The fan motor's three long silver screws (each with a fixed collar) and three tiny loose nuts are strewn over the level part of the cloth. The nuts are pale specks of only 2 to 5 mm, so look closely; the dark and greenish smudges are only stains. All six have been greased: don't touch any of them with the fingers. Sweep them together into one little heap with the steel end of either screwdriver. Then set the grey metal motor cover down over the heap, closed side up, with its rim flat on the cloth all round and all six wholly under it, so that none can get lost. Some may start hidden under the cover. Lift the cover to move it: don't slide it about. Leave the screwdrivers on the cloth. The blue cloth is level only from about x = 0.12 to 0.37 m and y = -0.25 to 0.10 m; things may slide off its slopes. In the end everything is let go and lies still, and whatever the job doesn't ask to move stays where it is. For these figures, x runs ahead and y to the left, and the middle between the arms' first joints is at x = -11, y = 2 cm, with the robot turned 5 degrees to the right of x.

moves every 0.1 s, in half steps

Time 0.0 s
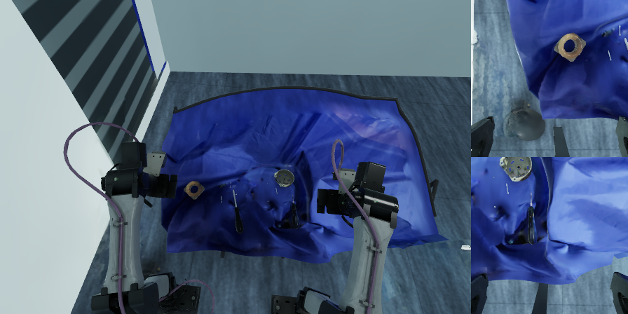C555 R580679332501590544600501494090 L444679347507589546599499487090

R495512512500496500500
R489524525500492500500
R483546543498486500489
R477560557496480500489
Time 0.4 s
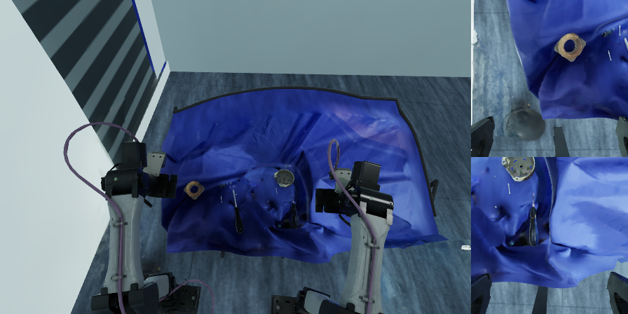C555 R578684335500590543600502497082 L444679347507589546599499487090

R478558559498478498494
R478556563502476498492
R476554566504476498492
R476552564504476498500
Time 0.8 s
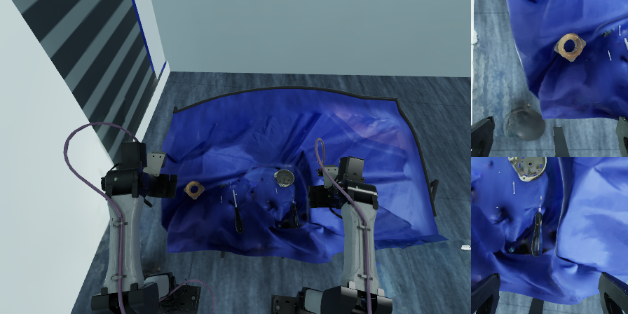C555 R575693344496591541600501507072 L444679347507589546599499487090

R472556568502474500492
R472558568502474500492
R472554564502474500495
R470558562502474500491
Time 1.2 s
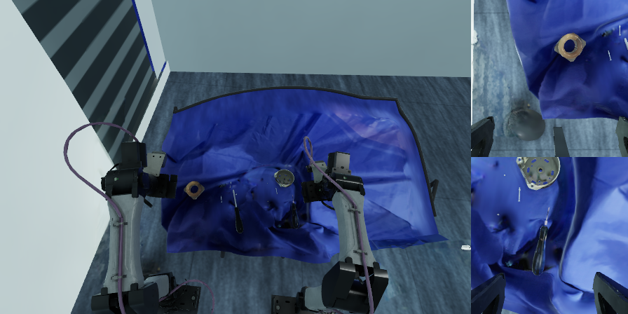C555 R572703353492592539598501518062 L444679347507589546599499487090

R470558564502472500492
R470558560502474500500
R470560562500472500492
R468558562502472500492
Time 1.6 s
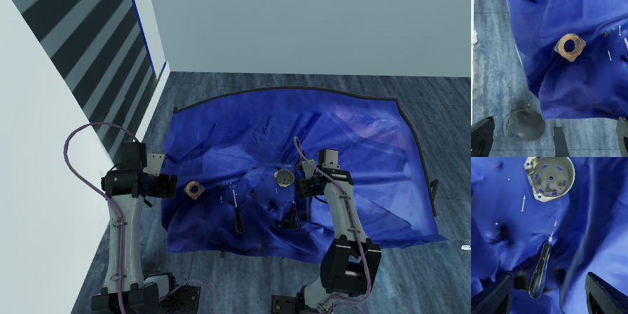C555 R569713361488593536596501529051 L444679347507589546599499487090

R470552562502472502500
R468548566504472502492
R468542570506472502492
R468540566506474502495
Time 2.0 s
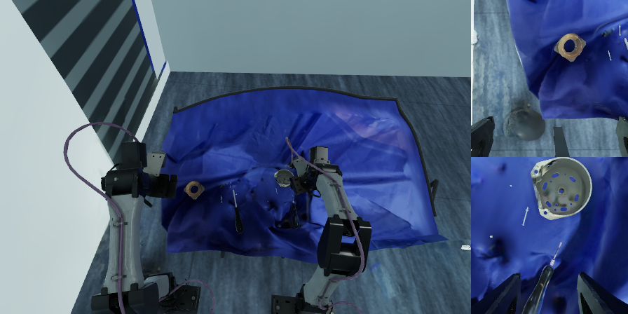C555 R565723370484593533592502539041 L444679347507589546599499487090

R475528548504480502500
R478522537504482502492
R480516533504484502492
R478518535504484502500
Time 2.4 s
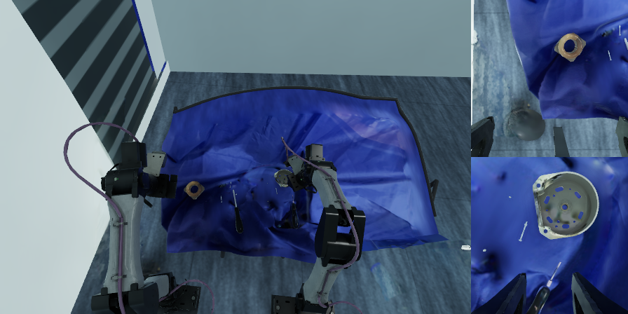C555 R564727375483593533590501544033 L444679347507589546599499487090

R478520529502484502500
R480518525500486502500
R481514521500488502500
R483512519500488502500
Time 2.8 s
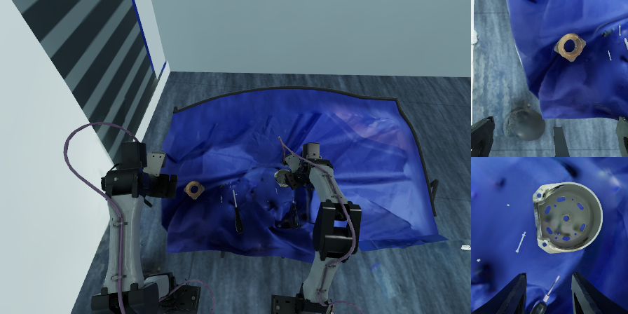C555 R562730379481593532587501549033 L444679347507589546599499487090

R483514517500488502500
R483516517500488502500
R483514515500490502500
R485508511500492504500
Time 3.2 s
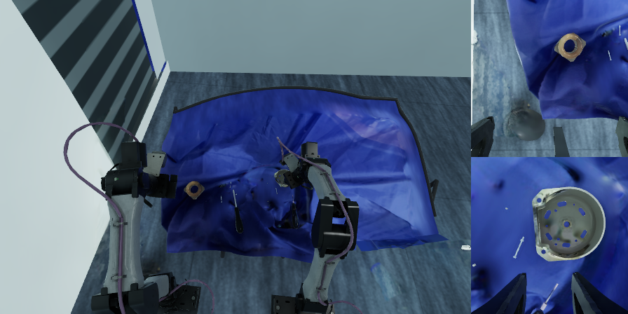C555 R562732381481593531586501551033 L444679347507589546599499487090

R484504507500492504500
R486502507500494504500
R488502507500494502500
R488502507500494502500
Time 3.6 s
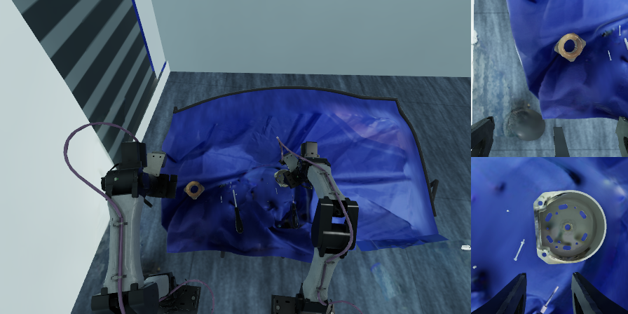C555 R561732381480593532586501552033 L444679347507589546599499487090

R490502503
R492504498
R496502498
hold
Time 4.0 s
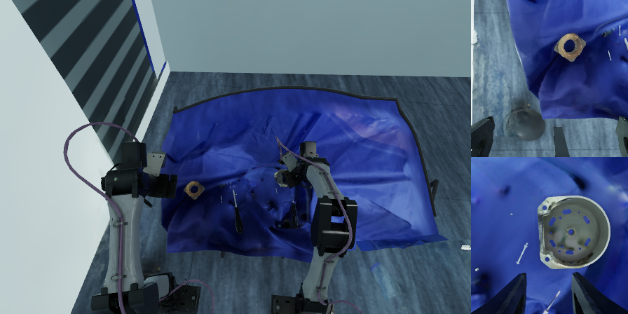C555 R560732382479592532585501553033 L444679347507589546599499487090

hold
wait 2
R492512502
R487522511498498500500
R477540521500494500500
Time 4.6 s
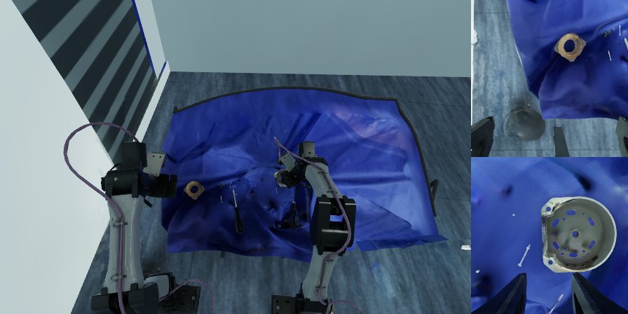C555 R559733382478593530584502554033 L444679347507589546599499487090

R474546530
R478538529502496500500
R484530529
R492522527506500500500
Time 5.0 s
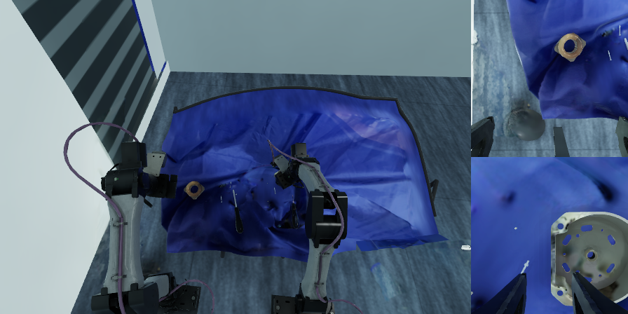C555 R554742385477593527582503557033 L444679347507589546599499487090

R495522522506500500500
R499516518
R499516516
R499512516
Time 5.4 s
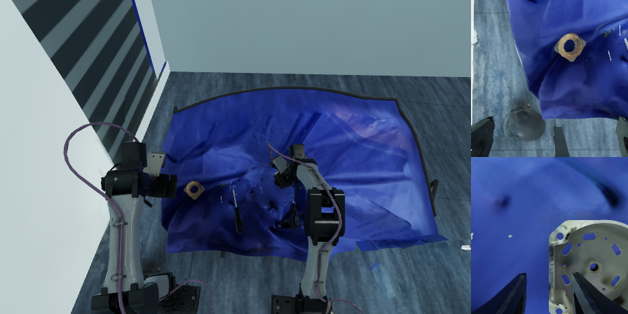C555 R554745386477593527582503558033 L444679347507589546599499487090

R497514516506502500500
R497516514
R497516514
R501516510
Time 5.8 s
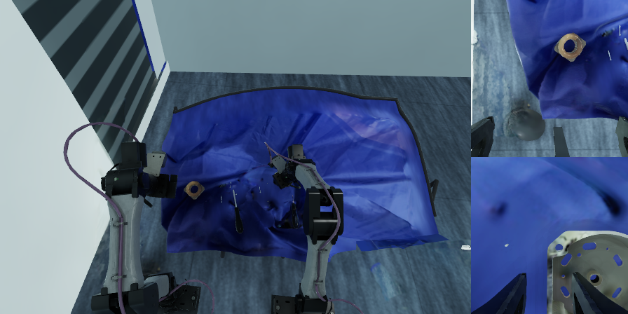C555 R553747388477593529581502558033 L444679347507589546599499487090

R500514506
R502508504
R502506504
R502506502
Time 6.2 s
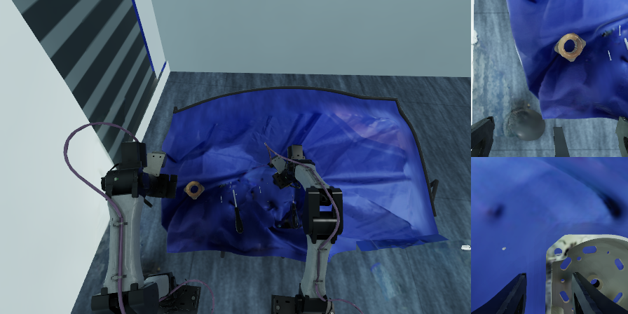C555 R553748389477593529581502558033 L444679347507589546599499487090

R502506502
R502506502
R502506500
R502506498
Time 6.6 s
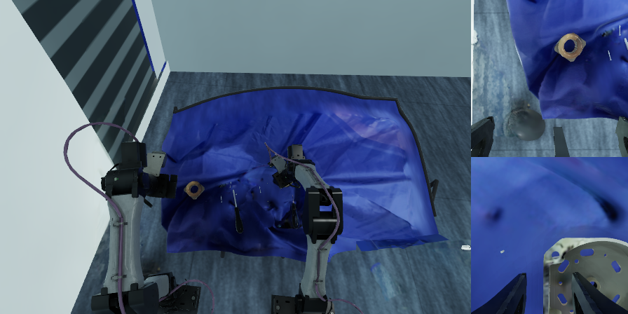C555 R553747389477592531581501558033 L444679347507589546599499487090

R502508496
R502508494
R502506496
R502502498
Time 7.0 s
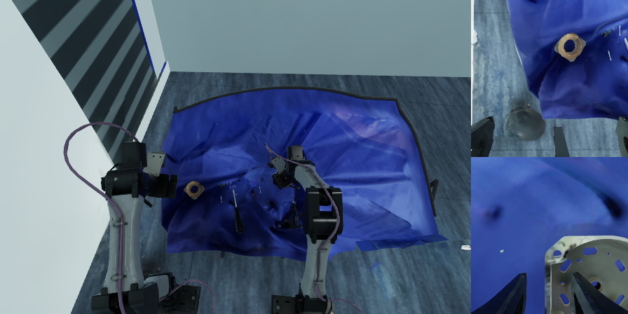C555 R553748389477593530582502557033 L444679347507589546599499487090

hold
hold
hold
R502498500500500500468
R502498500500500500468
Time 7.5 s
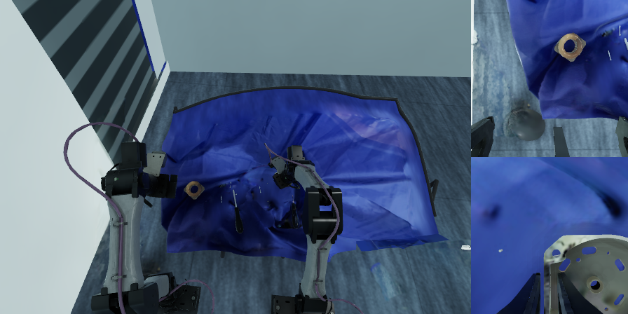C555 R553749389477593530582501557009 L444679347507589546599499487090

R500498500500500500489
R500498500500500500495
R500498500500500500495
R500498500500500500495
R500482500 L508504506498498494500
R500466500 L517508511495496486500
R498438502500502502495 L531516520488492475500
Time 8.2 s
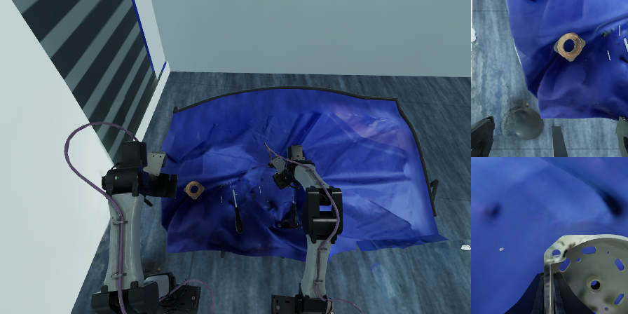C555 R553748388477593529582502557006 L445680348508589544599496488090

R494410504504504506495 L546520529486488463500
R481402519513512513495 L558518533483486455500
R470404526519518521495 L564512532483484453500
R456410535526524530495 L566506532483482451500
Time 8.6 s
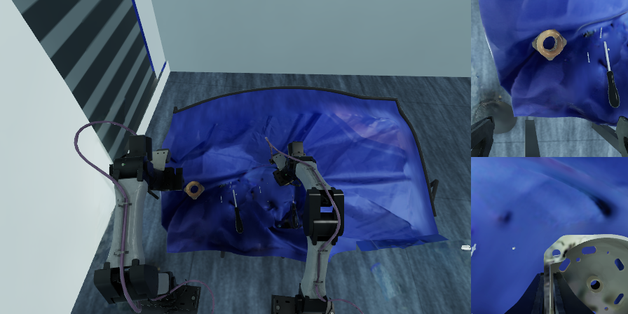C555 R551742389476592530585506552006 L451685352522591535597478497090

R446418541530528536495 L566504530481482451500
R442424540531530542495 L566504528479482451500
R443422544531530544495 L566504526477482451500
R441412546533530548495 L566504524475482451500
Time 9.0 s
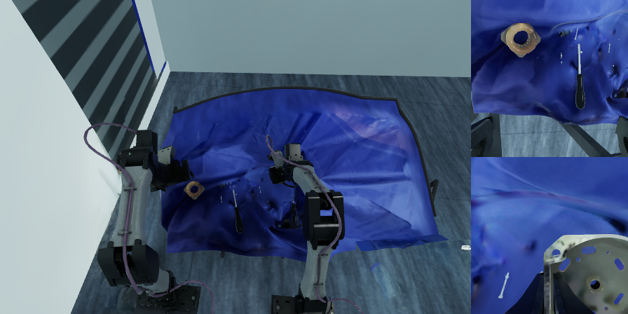C555 R544739391467585540591517539006 L459689357538588528590458510090

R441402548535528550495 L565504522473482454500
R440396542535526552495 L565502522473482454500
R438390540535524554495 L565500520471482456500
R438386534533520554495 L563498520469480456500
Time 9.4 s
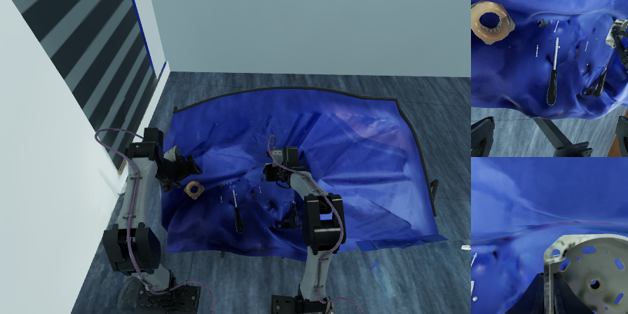C555 R536734393457574551590534526006 L466692361552583520579444525090

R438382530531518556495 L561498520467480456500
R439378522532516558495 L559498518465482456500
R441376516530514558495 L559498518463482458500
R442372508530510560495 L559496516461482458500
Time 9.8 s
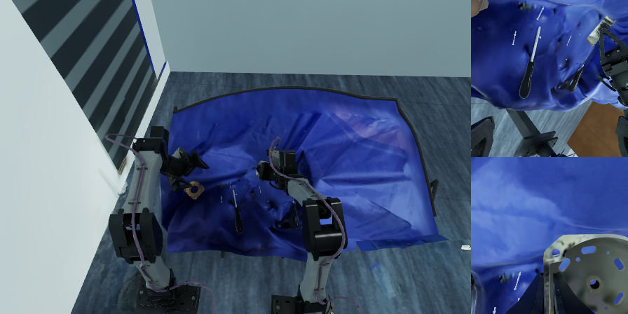C555 R529729393448562559584551519006 L472695364563576513567438540090

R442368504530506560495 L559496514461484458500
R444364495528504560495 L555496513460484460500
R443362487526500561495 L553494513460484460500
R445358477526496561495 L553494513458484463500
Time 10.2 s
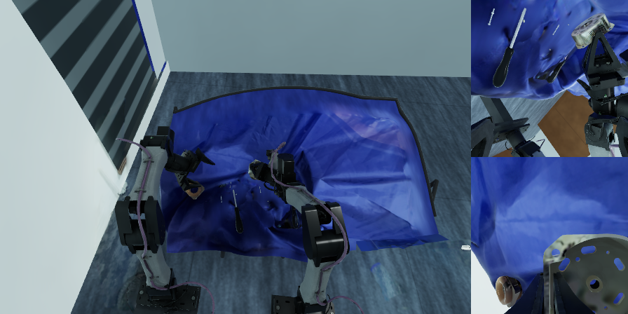C555 R520720390436544563566573515006 L480697367575566505551437559090

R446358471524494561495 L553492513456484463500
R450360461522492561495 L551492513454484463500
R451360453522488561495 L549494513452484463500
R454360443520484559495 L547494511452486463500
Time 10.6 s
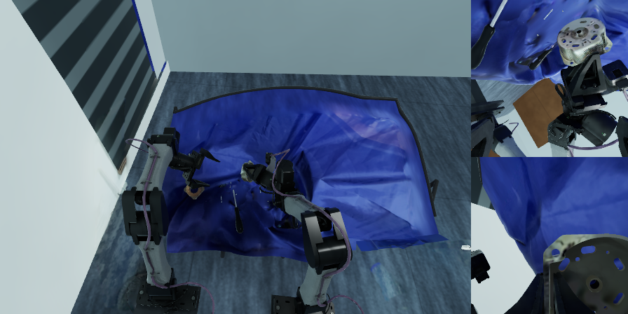C555 R513711383427527562544588514006 L486700370583555499537444574090

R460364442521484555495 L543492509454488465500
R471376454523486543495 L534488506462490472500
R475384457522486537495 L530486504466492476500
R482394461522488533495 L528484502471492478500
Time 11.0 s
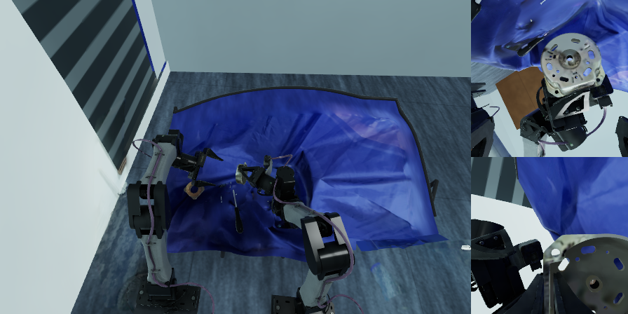C555 R508703376420512559525596515006 L489701372589546496528453584090

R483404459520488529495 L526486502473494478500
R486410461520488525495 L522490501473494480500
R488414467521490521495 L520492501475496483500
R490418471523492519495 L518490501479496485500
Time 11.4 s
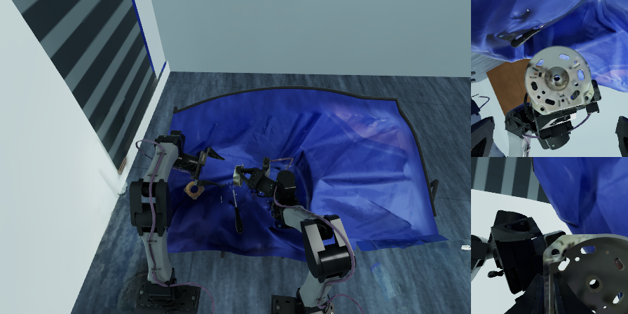C555 R506699372417505555515598514006 L491701372591541495523459588090

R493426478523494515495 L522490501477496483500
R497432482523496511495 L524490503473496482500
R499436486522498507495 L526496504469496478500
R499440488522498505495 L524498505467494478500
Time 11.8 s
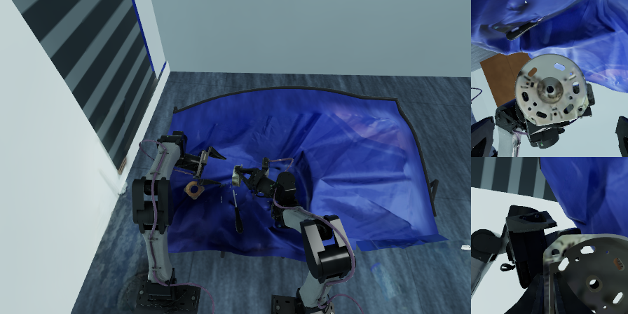C555 R505697371416502555512598514006 L493702373593536494520465592090

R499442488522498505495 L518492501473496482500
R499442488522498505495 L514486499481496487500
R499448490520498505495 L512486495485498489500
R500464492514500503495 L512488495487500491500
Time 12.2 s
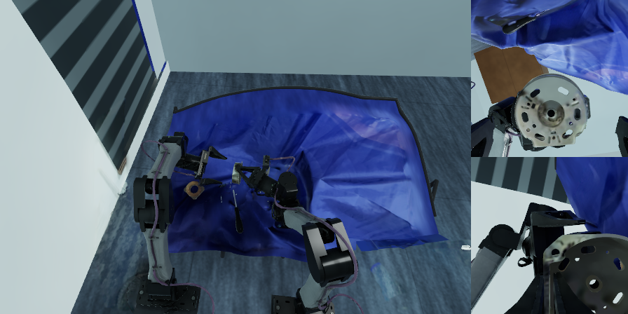C555 R505692370416497554510597521006 L494702374594533494517469593090

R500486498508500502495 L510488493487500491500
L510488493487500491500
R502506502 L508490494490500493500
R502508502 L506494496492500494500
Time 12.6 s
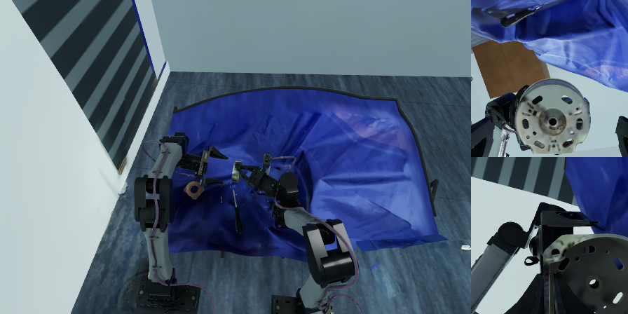C555 R505689370416494553509596525006 L495701374595530493517471594090

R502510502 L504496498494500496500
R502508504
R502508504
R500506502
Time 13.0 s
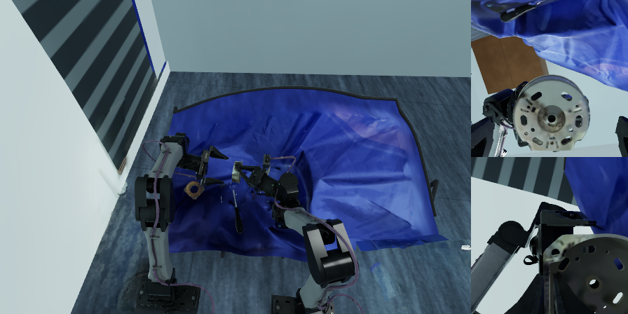C555 R505689370416494553509596525006 L496700373596528492516473595090

R500508502
R500506502
R500506502
R500506502 L504500498
R500506502 L508500498502500504500
R500506502 L518498493
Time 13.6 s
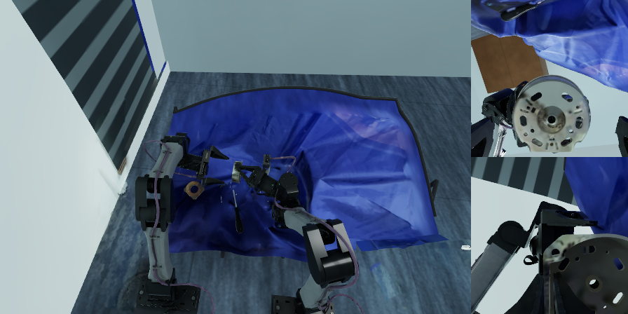C555 R505689370416494553509596525006 L496701373596528491516475595090

R500506502 L523496491504498506500
R500506502 L523492489506498506500
R500504502 L522480493512498505500
L518478499514498505500
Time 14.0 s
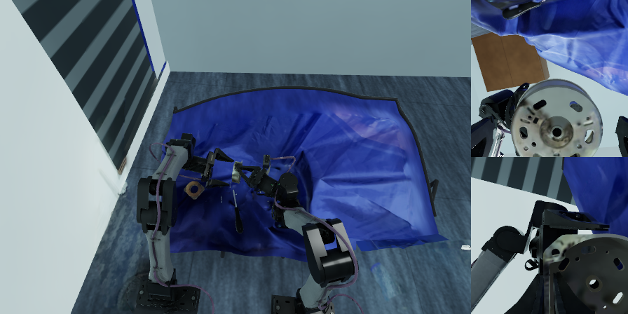C555 R505690370416495553509597524006 L501701372595529490517477596090

L514484499512498505500
L514490497510498505500
L512492497510498505500
L512490495512498505500
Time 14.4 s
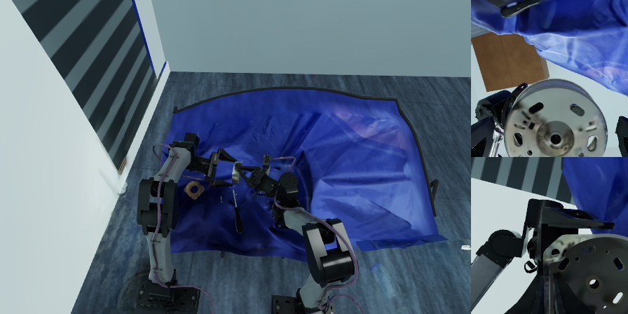C555 R505690370416495554509597524006 L504701371595529490517477596090

L512488497512498505500
L514486497512498505500
L514486497512498505500
L508488498512496505500
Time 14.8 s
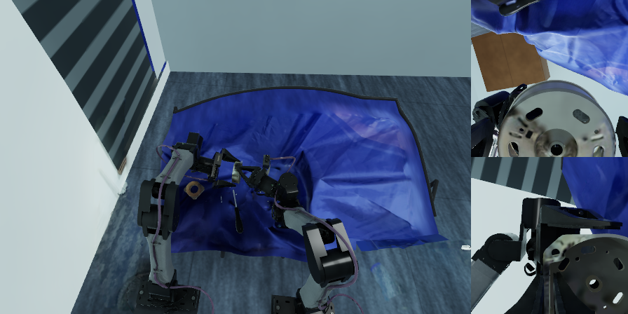C555 R505690370416495554509597524006 L507701371595529490517478596090

L502488500512496505500
L496488502512496505500
L494488502514498505500
L494488500514498505500
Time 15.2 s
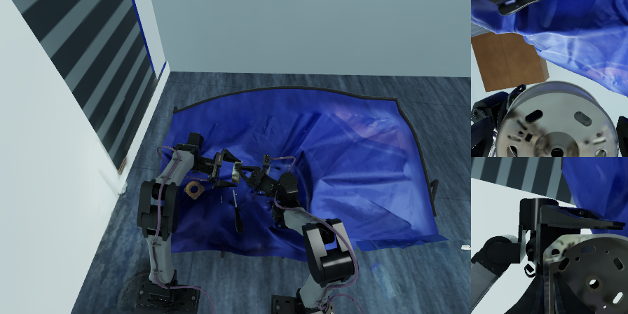C555 R505690370416495554509597524006 L507701371595529490517478596090

L494488500514498505500
L496488500512498505500
L496492502508498504500
hold
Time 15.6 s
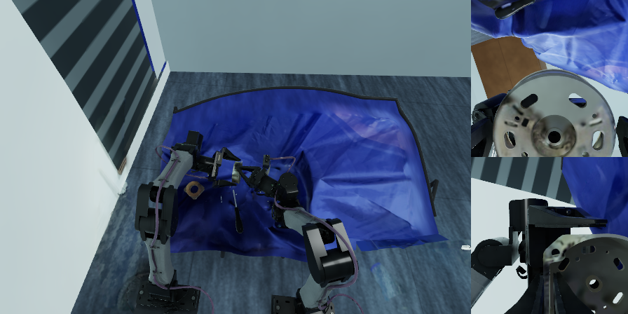C555 R505690370416495554509597524006 L507699371595531493516472595090

L498506500
L498506500
hold
hold
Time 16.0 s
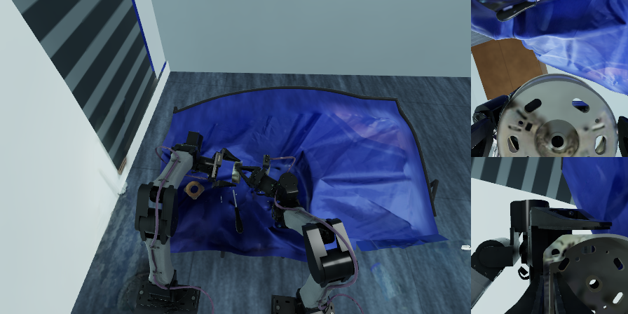C555 R505690370416495554509597524006 L507700370594532493516473595090

hold
L500498500500500498460
L500498500500500498460
L502498500500500498460
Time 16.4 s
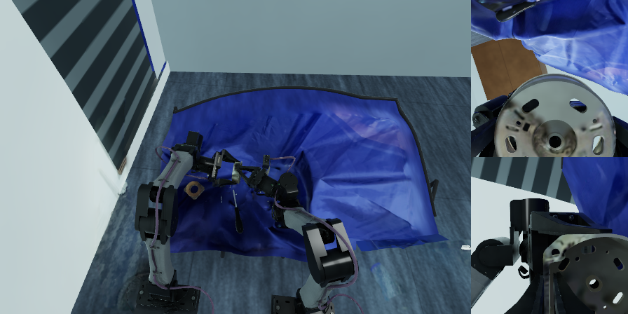C555 R505690370415495553509597524006 L507700371594532493516473595077

L502498498498502498460
L502500500498500500460
R500498500500500500525 L500498500
R502498500500500500525
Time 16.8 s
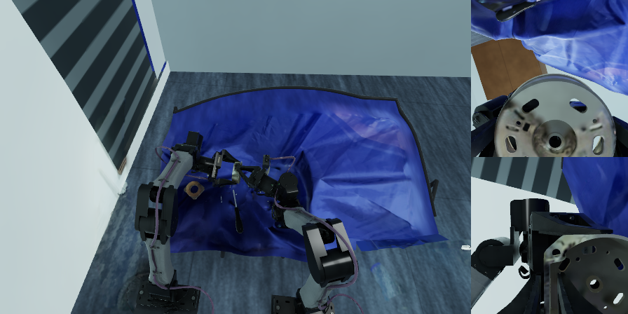C555 R505690370415495553509597524021 L507700371594532493516473595077

R500498500500500500518
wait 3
R510502497 L494498502
R520502495 L490500503
R531502490 L480500505
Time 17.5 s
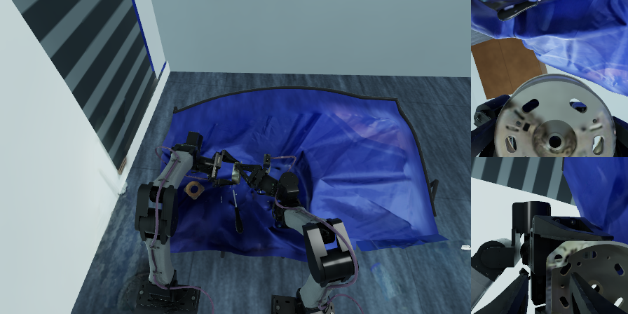C555 R506689370416495554509596524030 L506700370594532493516474595077

R543502487 L470500508504502500490
R543504479500500496500 L465510512514504505490
R538502472502498492500 L463524510519506511490
R526506468503498486500 L466538506527508518490
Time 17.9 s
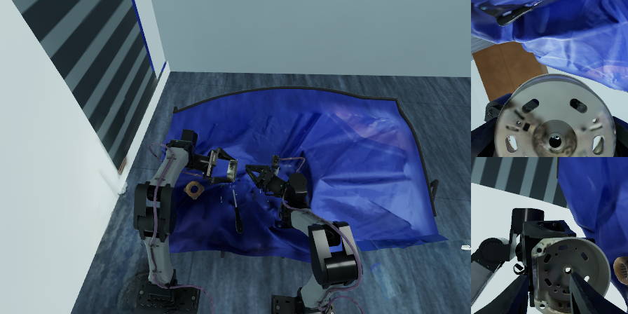C555 R514690370417496556512596524030 L502699372594535494518467593077

R516518467503500478500 L468544506534508524490
R504538468500502470500 L466546508540510530490
R496550468498504464500 L465544510544512531490
R494558470498506462500 L459542511546512533490
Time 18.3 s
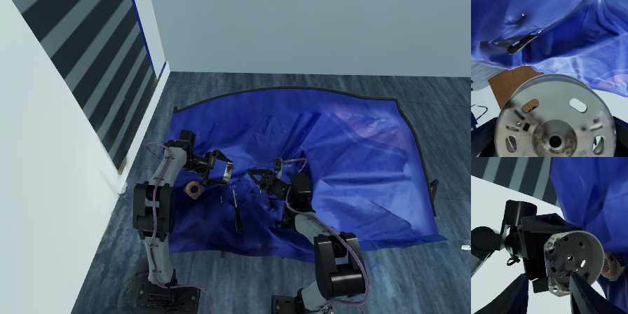C555 R515692366418505556525593528030 L498704373588546497527454585077

R490564471498508460500 L456536509546514533490
R490566471497508458500 L454532509548514535490
R494566472499510458500 L452526509550516535490
R496564472499510456505 L451522511550518537490
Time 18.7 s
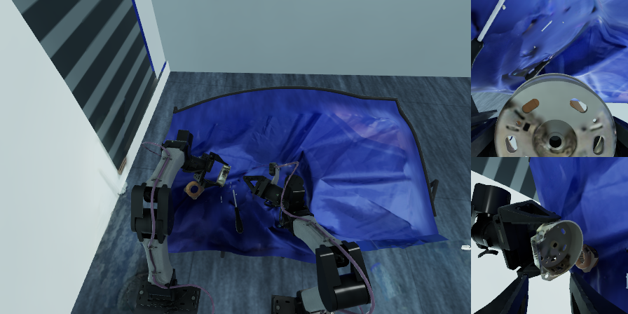C555 R513699363421519559542586528031 L493709374581559502539444573077

R498564472499510456505 L449522513550518537490
R498562472499510456500 L447524513548520539490
R502562472499512456500 L445524513546520539490
R502562472499512456500 L443520516545522541490
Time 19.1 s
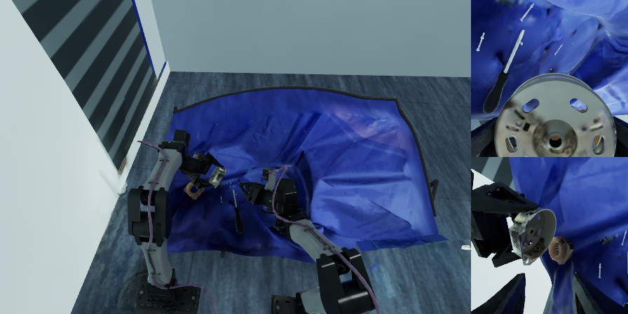C555 R511706360429533562559575528034 L486712375570571508555439558077

R504562472501512456500 L439518518545522541490
R506560474501512456500 L437516516543524543490
R506560474501512456500 L435516516543526543490
R509556475501514458500 L435512516541526546490
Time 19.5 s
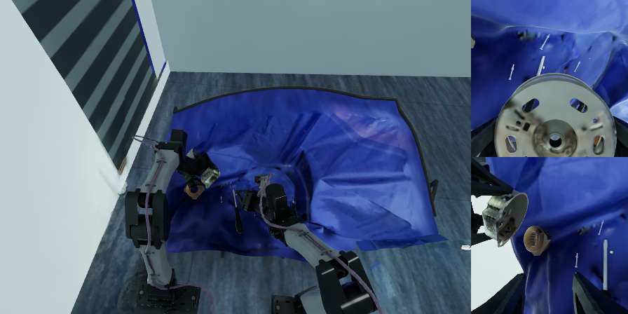C555 R509713357439545565574561528034 L479714376558580514570442541077

R508554473503514458500 L433512516539526546490
R510552473503514458500 L431508516539528548490
R513550475503514456500 L429506516537528548490
R515550477503514456500 L427504516535528550490
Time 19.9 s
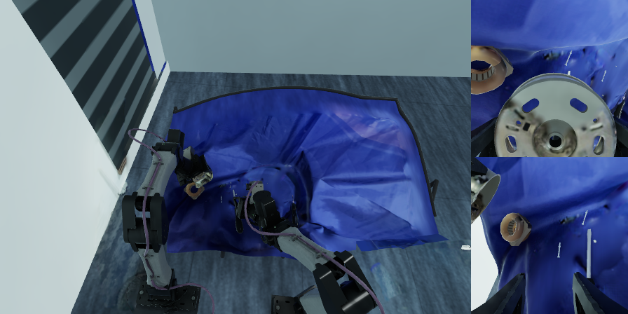C555 R507719353451554568585545527034 L471715377544587520585452523077

R515552477503516456500 L425502517533528550490
R517558477501516456505 L425500517531528550490
R517564477501516454505 L423496517529528552490
R521564477499516456500 L425494515527528550490
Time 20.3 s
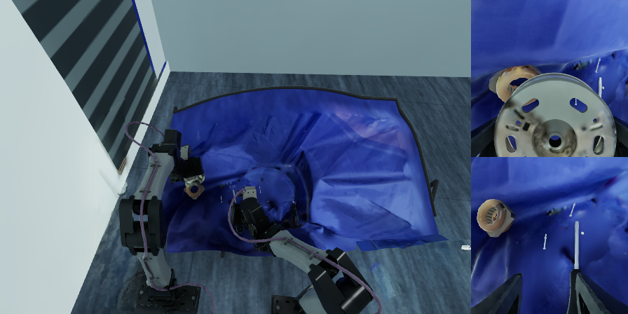C555 R506725350464560572593527525039 L463716378529592525595468507077

R521556481500514460500 L431492514523526547490
R523544483500514466500 L437492512521522543490
R521532489501512476500 L453492513516516531490
R519526491501510480500 L459492511514514527490
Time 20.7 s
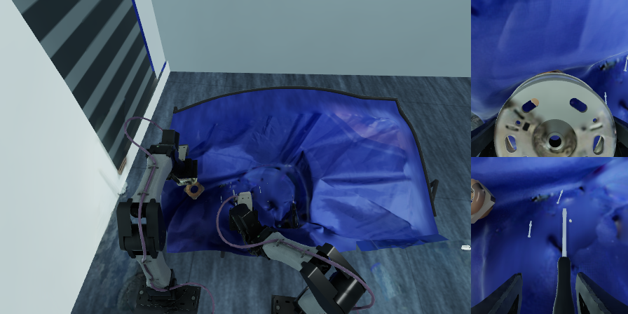C555 R506730348475563573597513521039 L457715378518594528598483496077

R516524493501510482500 L461490512514512525490
R513526489501508480500 L461490512514510525490
R511526489499508480500 L461488512514510525490
R509522489501508482500 L461488510514510525490
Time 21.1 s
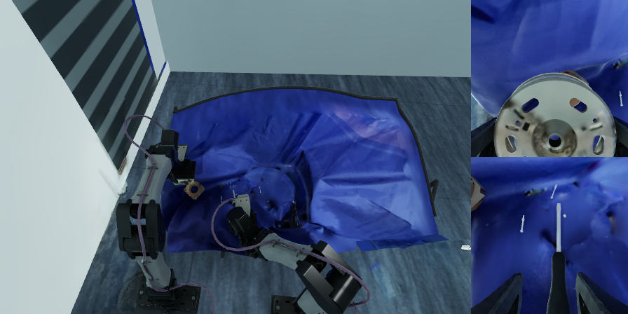C555 R507732347481564574598506520039 L454715378512595530599491491077

R509520491501508482500 L461490510513510523490
R510514493501506486500 L467490510511506519490
R510508497499506490500 L473490512511504515490
R512504499500506494500 L479490513511504511490
